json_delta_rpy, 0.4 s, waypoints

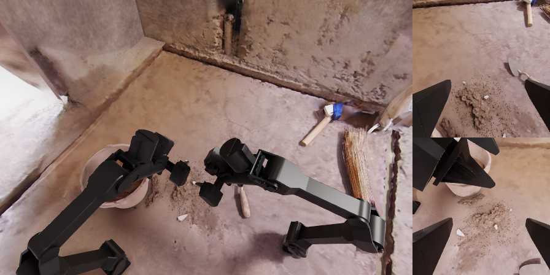R 185 -20 284, 42 64 -65, 84 -54 1, 86. L 251 71 281, 55 -52 -65, -67 -74 2, 86. Camera -140 -3 943, 56 -4 -83, -10 -100 -2

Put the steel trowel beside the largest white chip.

{"right": {"position": {"x": -11.9, "y": -45.1, "z": -65.9}, "rotation": {"roll": -6.8, "pitch": 11.5, "yaw": -16.6}, "grip": 0.84}, "left": {"position": {"x": -40.3, "y": 18.2, "z": -21.5}, "rotation": {"roll": -6.5, "pitch": 22.3, "yaw": 18.2}, "grip": 0.79}}
